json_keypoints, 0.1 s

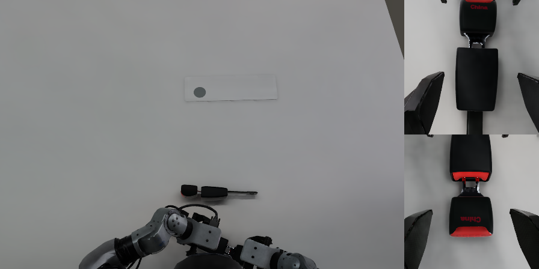R 148 -90 54, 21 59 -78, 94 -34 -1, 70. L 175 -1 55, -23 -60 -76, -94 33 2, 71. Camera 75 20 1020, 39 0 -92, 1 -100 0
{"right": {"points": [122.6, -161.0, 147.5, 105.6, -74.6, 54.3, 190.5, -105.7, 53.8]}, "left": {"points": [201.9, 71.6, 146.3, 132.0, 14.2, 55.3, 217.8, -15.9, 53.8]}}

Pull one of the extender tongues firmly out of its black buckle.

{"right": {"points": [122.2, -159.3, 136.6, 105.5, -73.0, 43.4, 190.1, -104.1, 42.9]}, "left": {"points": [205.4, 73.2, 136.0, 135.4, 16.2, 44.9, 220.4, -14.3, 43.5]}}
